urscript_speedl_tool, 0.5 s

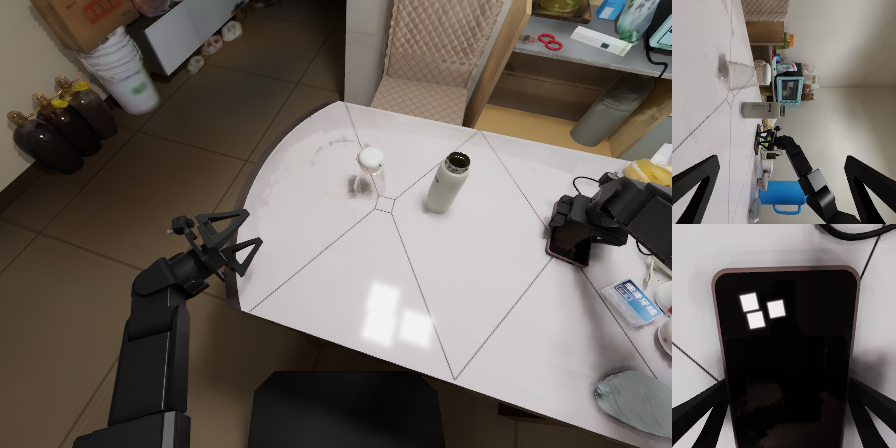R 553 615 343, 9 99 14, 88 -1 -47, 88. L -160 473 265, 76 0 65, 0 -100 0, 99. Base. Camera 633, 0 86 51, 100 1 0

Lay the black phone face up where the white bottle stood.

speedl(in_tool([-0.015, -0.019, -0.093, -0.05, 0.01, 0.02]), a=5) # right
rq_move(72) # right
speedl(in_tool([0.000, 0.000, 0.000, 0.00, 0.00, 0.00]), a=5) # left
rq_move(0) # left
set_base([0.000, 0.000, 0.000])
